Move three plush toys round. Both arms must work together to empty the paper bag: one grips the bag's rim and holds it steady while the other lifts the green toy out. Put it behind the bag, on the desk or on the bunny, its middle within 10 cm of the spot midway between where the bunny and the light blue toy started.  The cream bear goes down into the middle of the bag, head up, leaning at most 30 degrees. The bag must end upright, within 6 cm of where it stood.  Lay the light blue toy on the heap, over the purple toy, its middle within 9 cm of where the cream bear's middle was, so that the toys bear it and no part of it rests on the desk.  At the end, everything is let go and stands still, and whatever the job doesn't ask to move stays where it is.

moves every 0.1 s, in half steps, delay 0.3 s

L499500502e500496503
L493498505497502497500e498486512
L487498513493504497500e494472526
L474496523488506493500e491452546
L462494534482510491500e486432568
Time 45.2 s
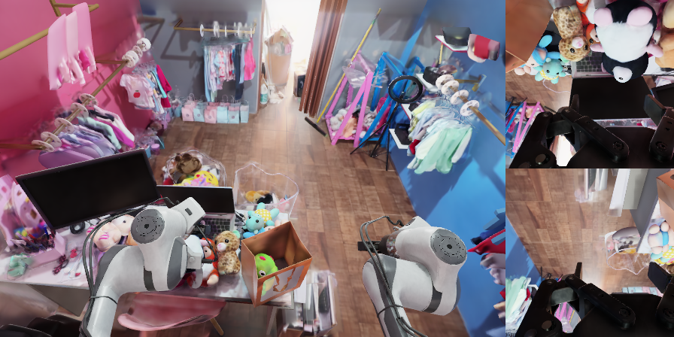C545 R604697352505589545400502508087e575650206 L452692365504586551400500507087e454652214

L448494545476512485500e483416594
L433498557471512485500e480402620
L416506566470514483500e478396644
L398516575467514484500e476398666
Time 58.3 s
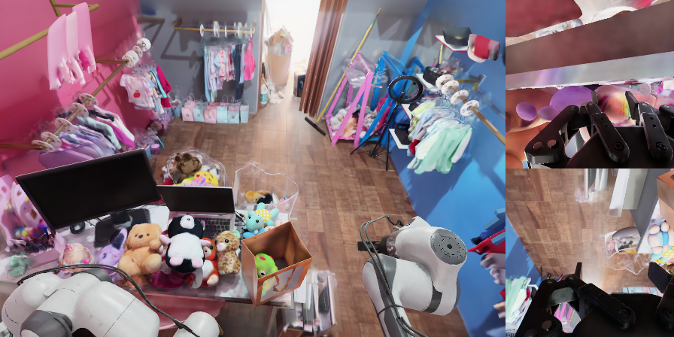C545 R604697352505589545400502508087e575650206 L318787359540534585411493545042e384689305

hold
hold
L501500498499500502520
L501500498499500502520
L503500500499500502520
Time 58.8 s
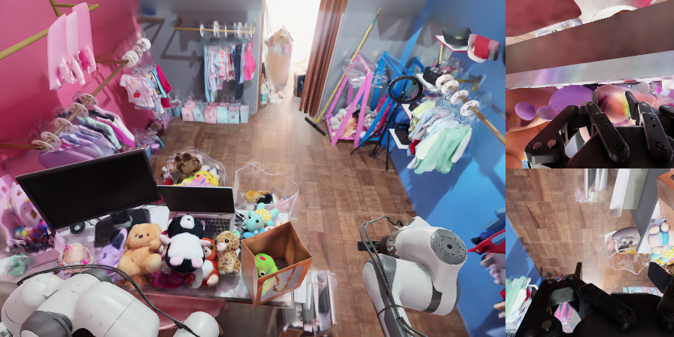C545 R604697352505589545400502508087e575650206 L318787359540534585411493545042e384689305

L503500500499500502514
L503502500499500502505
hold
hold
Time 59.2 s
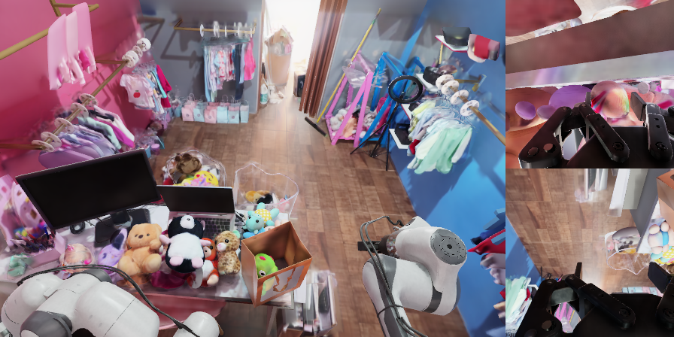C545 R604697352505589545400502508087e575650206 L318787359540534585411493544059e384689305

hold
hold
hold
hold
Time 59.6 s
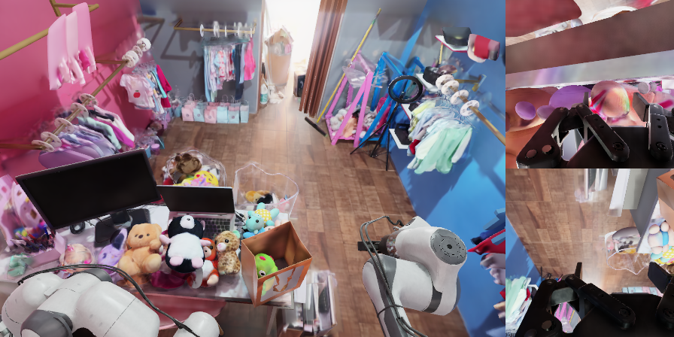C545 R604697352505589545400502508087e575650206 L318787359540534585411493545062e384689305

hold
L490488474
L479476450
L474466437
L484430433493498502500
L498398436486498504500
L526366459478498508500
L552342483471496507500
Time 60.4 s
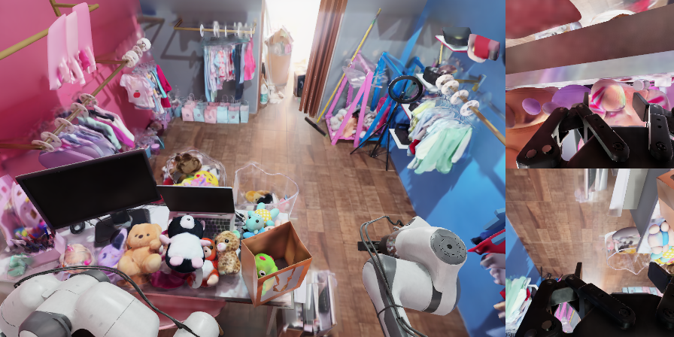C545 R604697352505589545400502508087e575650206 L315786353538536585410493543062e384687304

L573334502467492506500
L584338511465490508500
L597348517464488509500
L605358516464486509500
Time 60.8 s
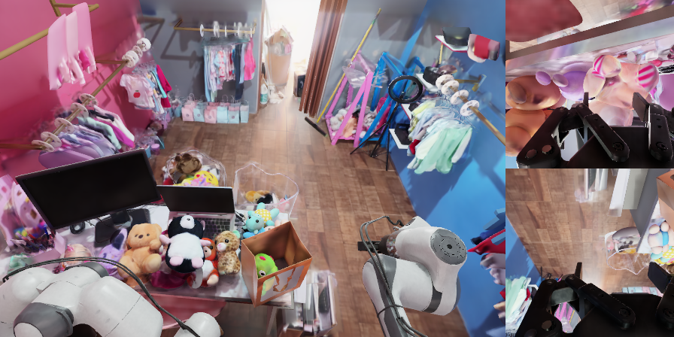C545 R604697352505589545400502508087e575650206 L315768346536546581410493543062e390673305

L615372523464486509500
L623380530466486511500
L617400533471486510500
L609416534477488510500
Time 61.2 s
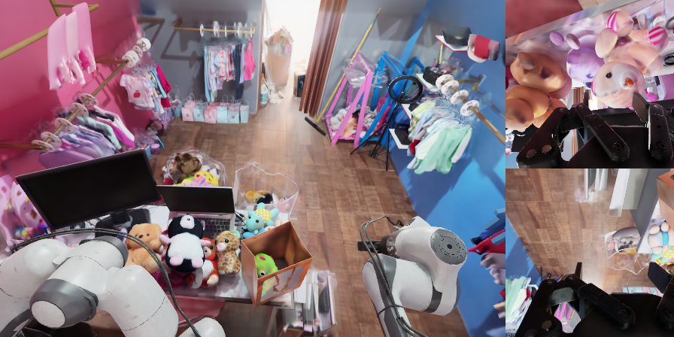C545 R604697352505589545400502508087e575650206 L327744349528565570409496541062e414646306

L602430533481490508500
L593440531482490509500
L584440532485490509500
L581440537487492510500
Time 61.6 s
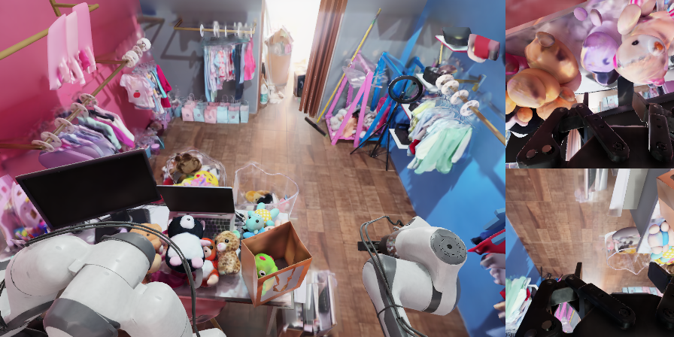C545 R604697352505589545400502508087e575650206 L343733355522578559407498537062e433630294

L577440542486492511500
L574442542486490511500
L571446542486490514500
L570448541486490514500
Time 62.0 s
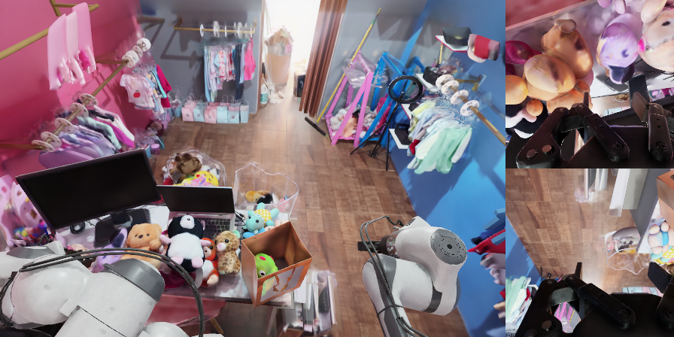C545 R604697352505589545400502508087e575650206 L355729360519583552406500535062e441626278

L566450536486490514500
L563452533486490514500
L560454531486492514500
L559456529486492514500
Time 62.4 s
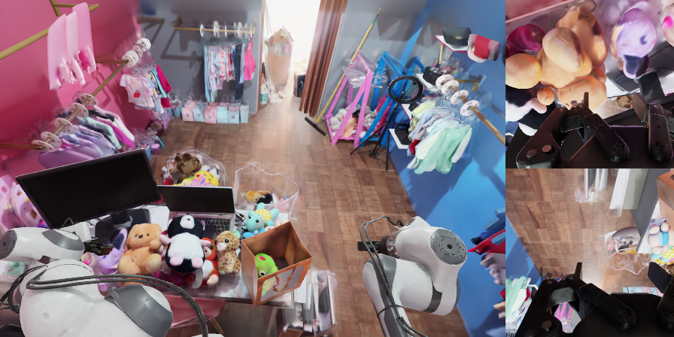C545 R604697352505589545400502508087e575650206 L369725367516588544406500534062e446625268

L559460529487492513500
L561462529487492513500
L561462529488492511500
L563464528488494511500
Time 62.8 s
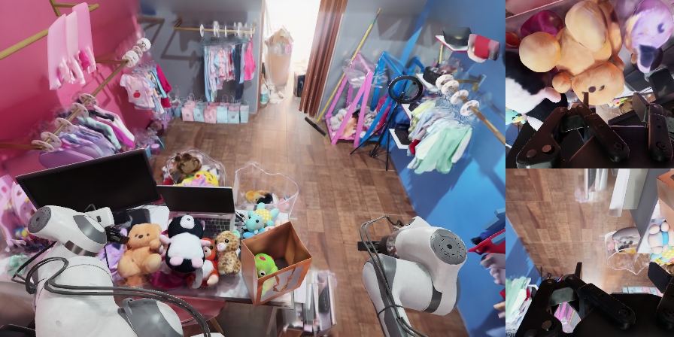C545 R604697352505589545400502508087e575650206 L383721373512592537406499533062e450625263

L565464524488496511500
L566466523490496510500
L569466523490498510500
L572466525491500508500
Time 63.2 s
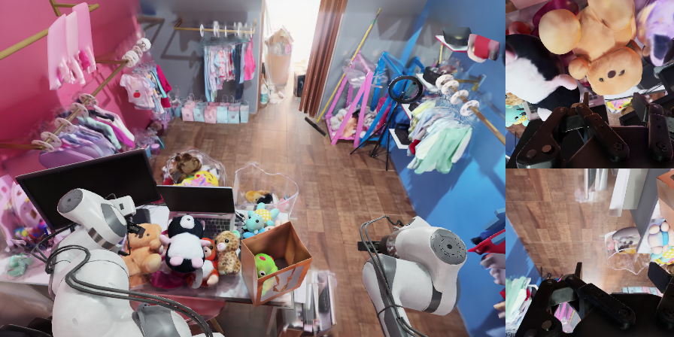C545 R604697352505589545400502508087e575650206 L397718380508595531405498532062e453625262

L572468525491500508500
L575470525492500507500
L575470525494500508500
L574470526495502506500
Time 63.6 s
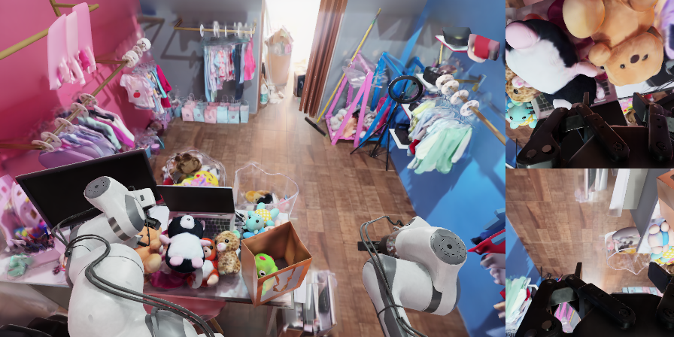C545 R604697352505589545400502508087e575650206 L408717383507596527406497534062e455625262

L575470525497502507500
L575472525497504507500
L575472525498504506500
L577472526498504506500
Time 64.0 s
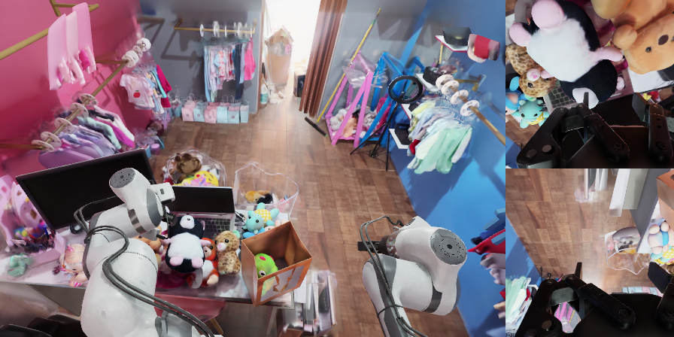C545 R604697352505589545400502508087e575650206 L424715388506597523407497537062e457625262

L577472526498504506500
L578472527498504506500
L580472529499504504500
L582472533499504504500
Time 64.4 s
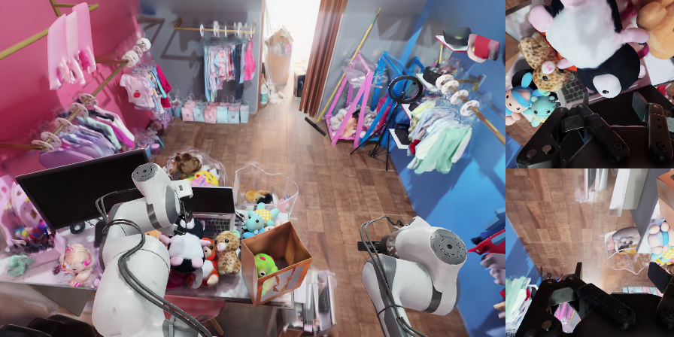C545 R604697352505589545400502508087e575650206 L438715391506597522409497541062e458625262

L581470537499504504500
L581470540499504504500
L583472544497504503500
L583476547497506503500
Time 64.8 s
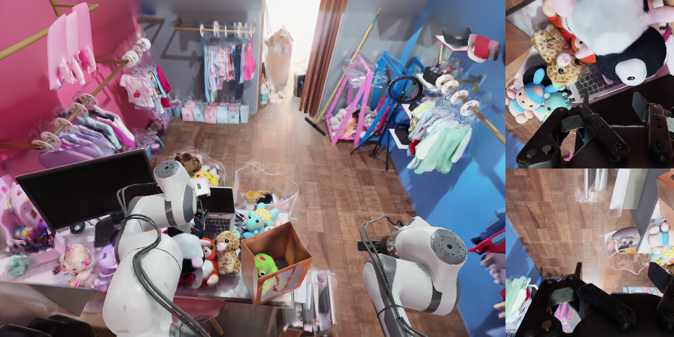C545 R604697352505589545400502508087e575650206 L452714393506598521411496545062e458625262

L585478548496506502500
L586478549496506502500
L589478549
L589480552497504500500
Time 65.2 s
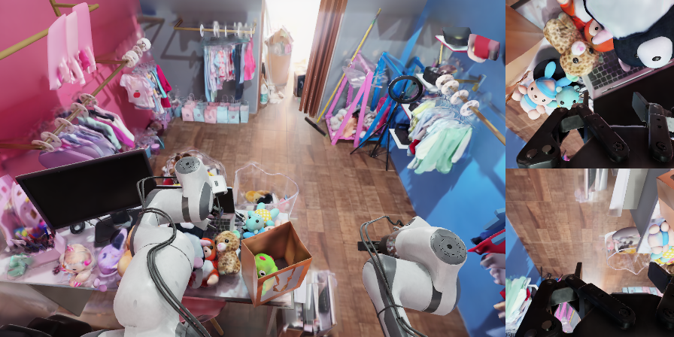C545 R604697352505589545400502508087e575650206 L464713395506598521413495548062e459625264

L591484553499504502500
L590486555499506502500
L589492559499506502500
L588498563499506502500
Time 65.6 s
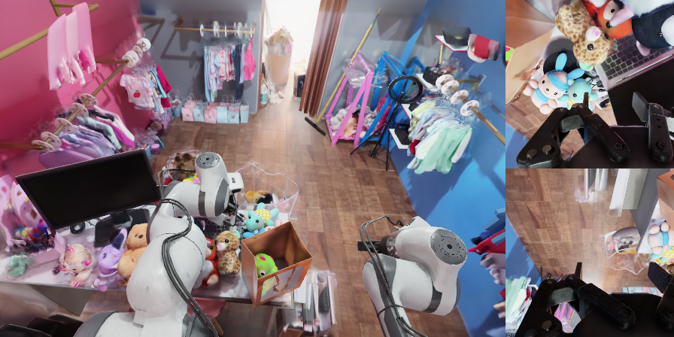C545 R604697352505589545400502508087e575650206 L477713399506598520415495552062e460624269

L585502566497506503500
L583508572497506503500
L582514577500506503500
L581518578500506503500
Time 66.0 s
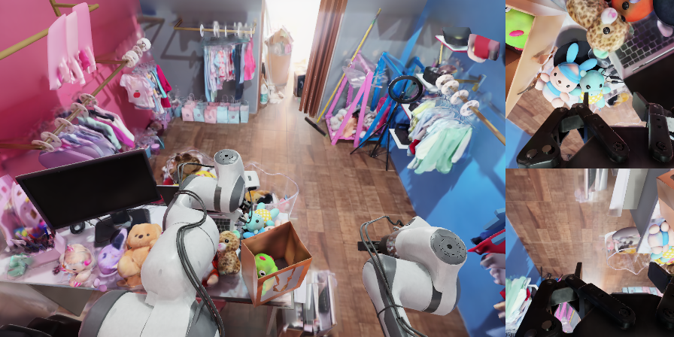C545 R604697352505589545400502508087e575650206 L493715403507598517418496557062e462624277

L579526584500506503500
L576530587503506503500
L575534589503506503500
L571540591503506503500
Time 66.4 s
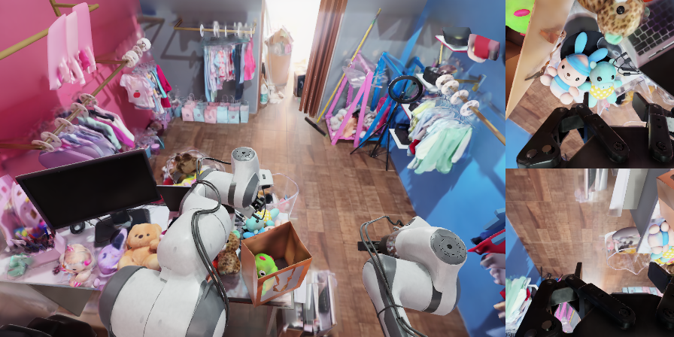C545 R604697352505589545400502508087e575650206 L505719408507599515421496561062e464625288

L568544591503506500500
L564546593503506500500
L558552593503506500500
L555554594503506500500
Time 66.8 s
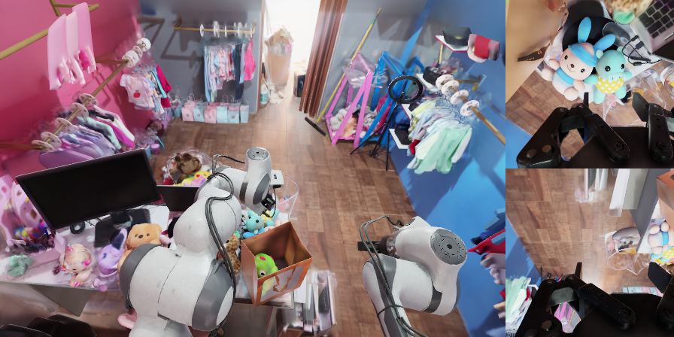C545 R604697352505589545400502508087e575650206 L513726414507599514424496565062e466628298

L554556595503506500500
L551558593504506501500
L545554591504506501500
L540546584
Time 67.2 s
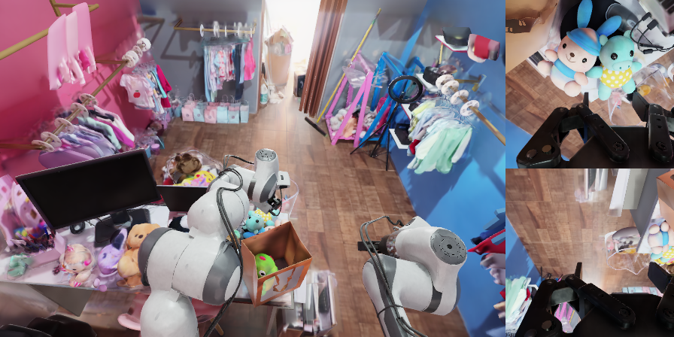C545 R604697352505589545400502508087e575650206 L522736423507599512428497569062e470633311

L532536578504502501500
L523524570
L518516564506500499500
L515510558
